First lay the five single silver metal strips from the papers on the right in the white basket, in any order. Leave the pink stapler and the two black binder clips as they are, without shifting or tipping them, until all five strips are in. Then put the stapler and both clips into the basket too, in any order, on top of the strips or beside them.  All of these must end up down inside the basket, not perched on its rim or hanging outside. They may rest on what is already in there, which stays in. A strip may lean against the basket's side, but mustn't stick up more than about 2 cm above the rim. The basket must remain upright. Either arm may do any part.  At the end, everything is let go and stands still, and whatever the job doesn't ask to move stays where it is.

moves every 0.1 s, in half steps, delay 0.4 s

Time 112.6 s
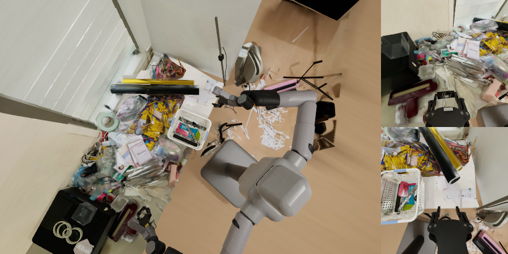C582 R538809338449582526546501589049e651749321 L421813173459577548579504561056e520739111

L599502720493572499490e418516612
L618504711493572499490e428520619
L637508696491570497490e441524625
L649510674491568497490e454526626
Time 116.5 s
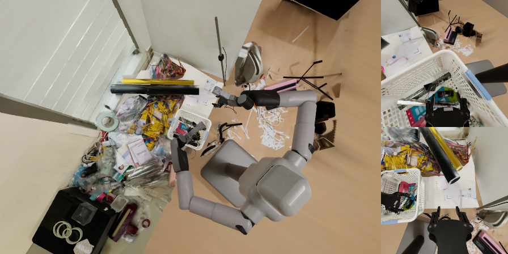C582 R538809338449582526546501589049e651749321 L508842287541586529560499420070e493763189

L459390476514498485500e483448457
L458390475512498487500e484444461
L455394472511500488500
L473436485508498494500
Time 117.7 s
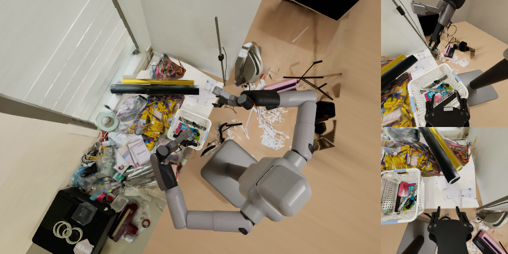C582 R538809338449582526546501589049e651749321 L495801278553574541560500420070e487748174

hold
hold
hold
hold
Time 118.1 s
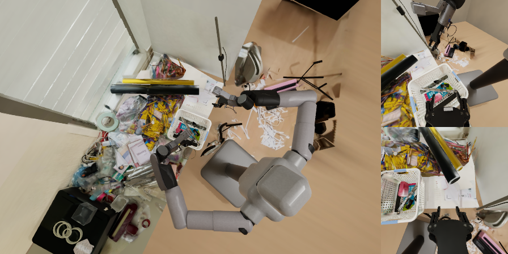C582 R538809338449582526546501589049e651749321 L495801278553574541560500420070e487748174

hold
hold
hold
hold
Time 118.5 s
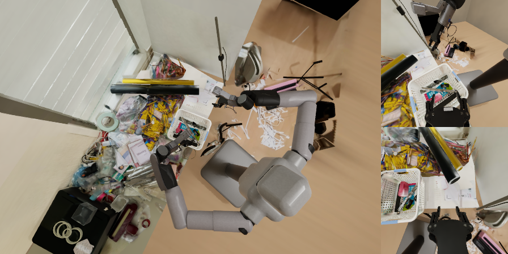C582 R538809338449582526546501589049e651749321 L495801278553574541560500420070e487748174

done
